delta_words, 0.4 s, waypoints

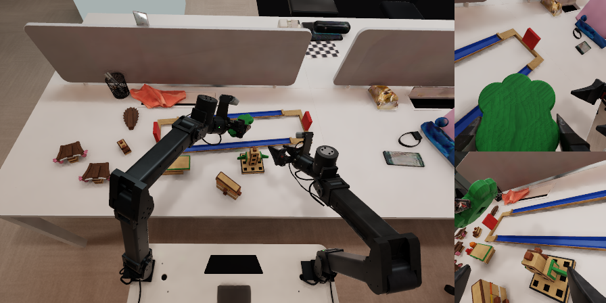R 198 719 468, -63 29 72, 73 54 42, 86. L 62 683 539, 75 51 42, 65 -47 -60, 70. Camera 915, 2 85 53, 100 -2 0

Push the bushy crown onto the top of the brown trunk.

R right 49 down 104 near 37 tipnear 2 ccw 1 tipright 23 open 1 L right 36 down 27 near 11 tipaway 11 cw 22 tipleft 14 close 41
